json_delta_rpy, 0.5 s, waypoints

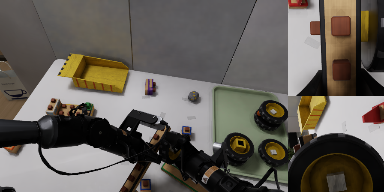R 254 -28 131, 59 69 -42, -20 -38 -90, 90. L 221 31 127, 24 -52 -82, -36 -83 42, 31. Camera -20 -9 693, 61 14 -78, 22 -97 0

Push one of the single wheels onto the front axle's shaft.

{"right": {"position": {"x": -0.8, "y": 0.0, "z": 0.2}, "rotation": {"roll": -0.1, "pitch": 0.0, "yaw": 0.0}, "grip": 1.00}, "left": {"grip": 0.00}}
